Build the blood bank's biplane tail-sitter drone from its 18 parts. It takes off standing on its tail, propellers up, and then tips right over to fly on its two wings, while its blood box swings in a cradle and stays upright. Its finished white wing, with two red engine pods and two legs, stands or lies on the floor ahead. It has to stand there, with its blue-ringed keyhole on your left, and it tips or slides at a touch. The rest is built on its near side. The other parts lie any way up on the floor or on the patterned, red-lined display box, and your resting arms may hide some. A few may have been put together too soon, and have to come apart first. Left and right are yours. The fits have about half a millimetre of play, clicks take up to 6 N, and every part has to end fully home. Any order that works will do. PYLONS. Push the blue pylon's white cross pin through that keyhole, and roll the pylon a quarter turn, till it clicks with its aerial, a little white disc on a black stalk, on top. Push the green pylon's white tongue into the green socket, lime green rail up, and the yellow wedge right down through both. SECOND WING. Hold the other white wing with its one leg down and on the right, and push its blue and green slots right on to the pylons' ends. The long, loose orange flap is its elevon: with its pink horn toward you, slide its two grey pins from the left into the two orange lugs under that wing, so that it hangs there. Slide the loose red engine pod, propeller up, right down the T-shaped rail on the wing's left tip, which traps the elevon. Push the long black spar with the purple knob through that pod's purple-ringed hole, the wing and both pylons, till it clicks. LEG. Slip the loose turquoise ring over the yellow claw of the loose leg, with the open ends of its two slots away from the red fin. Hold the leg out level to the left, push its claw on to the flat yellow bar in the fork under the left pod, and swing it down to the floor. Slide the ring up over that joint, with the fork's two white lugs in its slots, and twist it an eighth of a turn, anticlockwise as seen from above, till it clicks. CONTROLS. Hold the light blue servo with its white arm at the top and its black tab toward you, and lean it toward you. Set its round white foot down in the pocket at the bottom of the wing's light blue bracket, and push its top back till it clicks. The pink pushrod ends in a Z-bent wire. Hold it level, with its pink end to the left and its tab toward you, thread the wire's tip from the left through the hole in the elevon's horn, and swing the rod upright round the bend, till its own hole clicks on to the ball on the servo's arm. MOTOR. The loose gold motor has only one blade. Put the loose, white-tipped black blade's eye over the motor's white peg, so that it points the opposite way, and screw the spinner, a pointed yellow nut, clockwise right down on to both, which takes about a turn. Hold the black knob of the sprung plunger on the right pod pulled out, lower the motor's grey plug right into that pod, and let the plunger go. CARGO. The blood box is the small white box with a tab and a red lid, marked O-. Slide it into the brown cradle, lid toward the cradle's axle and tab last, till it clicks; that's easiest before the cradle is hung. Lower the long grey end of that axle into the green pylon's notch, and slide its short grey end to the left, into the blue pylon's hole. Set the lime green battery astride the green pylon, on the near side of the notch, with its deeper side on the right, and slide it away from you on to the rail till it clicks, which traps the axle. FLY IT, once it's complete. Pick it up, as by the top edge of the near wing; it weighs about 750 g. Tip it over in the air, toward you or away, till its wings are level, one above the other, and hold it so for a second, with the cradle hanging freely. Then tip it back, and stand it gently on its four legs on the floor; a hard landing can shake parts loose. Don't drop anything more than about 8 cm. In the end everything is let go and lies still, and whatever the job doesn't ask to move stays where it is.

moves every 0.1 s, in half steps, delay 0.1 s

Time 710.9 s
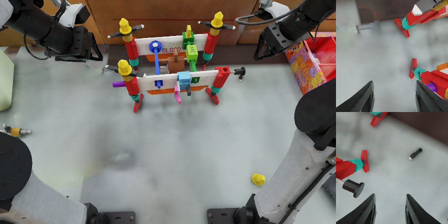C564 R565593338481597516588510545038 L447592333523592532597480487052

R520528507495506494500 L482500497499492504500
R520526507495504494500 L484500499499492504500
R520528507495502494500 L487500498499494504500
R518528505495502494500 L486498500499494504500
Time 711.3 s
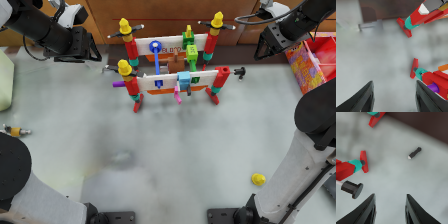C564 R566593338482597516589510544038 L446592333522592532597480489052

R517524504495502494500 L488498499500494503500
R510516502 L491498499
R506506502 L496496499
hold
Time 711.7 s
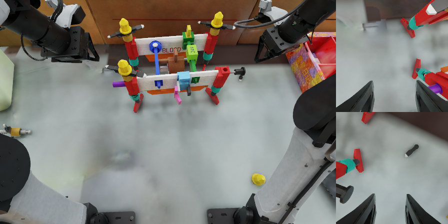C564 R568596339484598514590509543038 L444592333520592533598481492052

hold
hold
R507504505500514500500 L481512496496486502500
R513512509500526497500 L457520492492470504500
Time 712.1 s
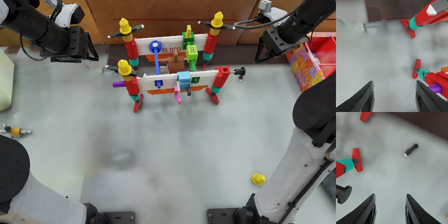C564 R568597339485598513590508542038 L444592333520592533598482493052

R520520514501538496500 L439528486490458508500
R521526515499542494500 L431528484490452510500
R522522518502546494500 L431526481492448511500
R522518520505546493500 L432524482493448510500
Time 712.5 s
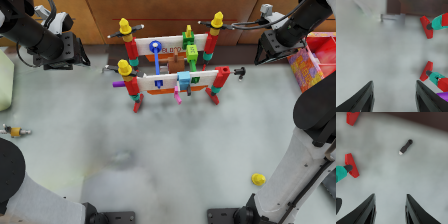C564 R571601340489599513596507526038 L436596330510595531598485513052

R520520521505548493500 L431522481495446511500
R520520521506548492500 L429524480495446511500
R517518524507548493500 L430524475496446512500
R513520524509548491500 L431522474496446512500
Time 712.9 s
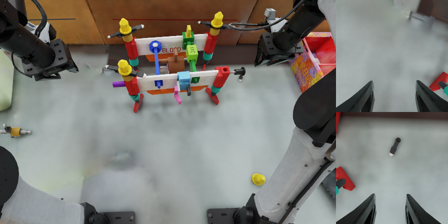C564 R574606343495599514600505504038 L425600327499596528592490539052

R512520525510548492500 L432520472498446513500
R510522524510548492500 L433518470500446514500
R506522526513546492500 L435518467500446514500
R499524529515546493500 L434516466500444514500
